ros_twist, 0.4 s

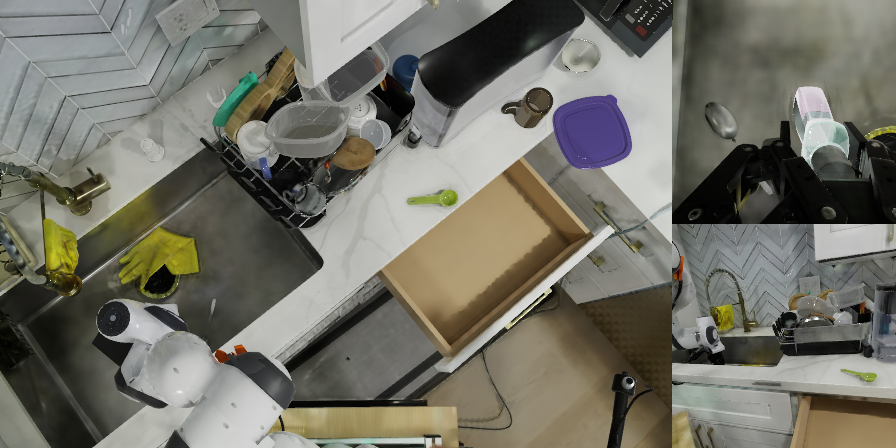R 334 428 80, -1 -1 -100, 62 78 -2, 48. Camera 256 -7 1642, 21 0 -98, 0 -100 0

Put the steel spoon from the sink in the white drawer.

twist: {linear: {x: 0.039, y: -0.063, z: 0.149}, angular: {x: 0.04, y: 0.19, z: 0.26}}
gripper: {position: 0.052}
